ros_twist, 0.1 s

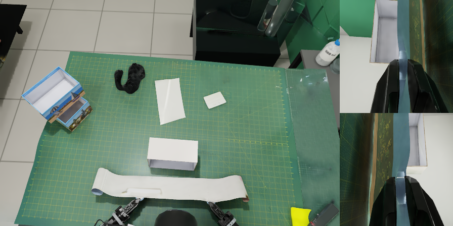R 189 -135 70, 69 72 -7, 9 1 100, 9. L 178 157 72, 74 -67 -7, -9 0 -100, 9. Camera 52 38 1151, 44 2 -90, 8 -100 2

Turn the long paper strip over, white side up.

right_twist: {linear: {x: -0.014, y: -0.001, z: -0.013}, angular: {x: -0.01, y: 0.23, z: -0.04}}
right_gripper: {position: 0.000}
left_twist: {linear: {x: -0.008, y: -0.001, z: -0.009}, angular: {x: -0.01, y: 0.21, z: 0.02}}
left_gripper: {position: 0.000}
